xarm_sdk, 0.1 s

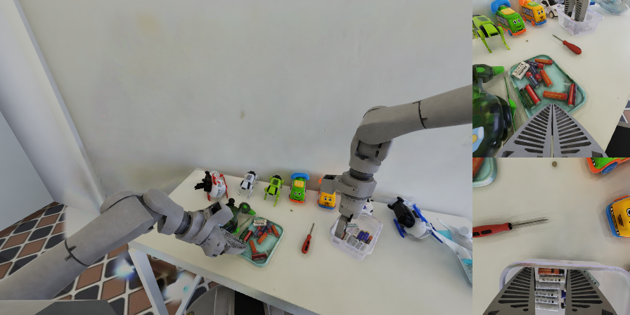R 223 -326 18, 0 0 -100, 74 -68 -1, 60. L 171 15 19, 25 -63 -74, -93 -36 -1, 0. Base. Camera -240 25 566, 89 1 -46, 0 -100 -2
right.set_servo_cartesian([222.7, -325.8, 17.6, -179.7, 0.0, 47.5])
right.set_gripper_position(428)
left.set_servo_cartesian([171.3, 15.1, 18.7, -179.4, -42.3, -69.4])
left.set_gripper_position(0)
base.move(0.0, 0.0, 0.0)

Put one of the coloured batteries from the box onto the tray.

right.set_servo_cartesian([223.3, -326.2, 18.0, -179.7, 0.0, 47.5])
right.set_gripper_position(439)
left.set_servo_cartesian([170.4, 16.0, 16.9, -179.9, -41.9, -68.8])
base.move(-0.2, -0.1, 0.0)
